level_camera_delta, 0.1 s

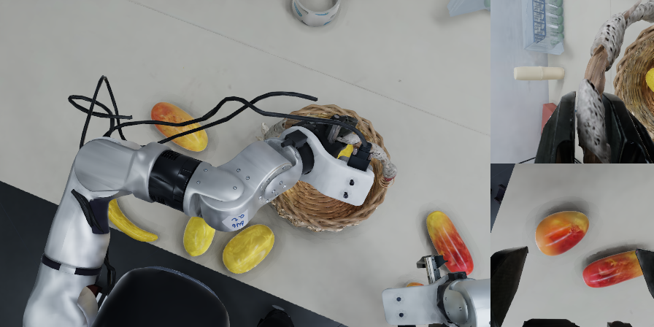R 271 820 2, -2 100 7, -12 -7 99, 81. L 137 677 211, 70 54 47, -24 80 -56, 16. Camera 921, 0 97 24, 100 0 0

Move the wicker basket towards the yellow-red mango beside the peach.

R500500500500500500501 L494485507501500500484
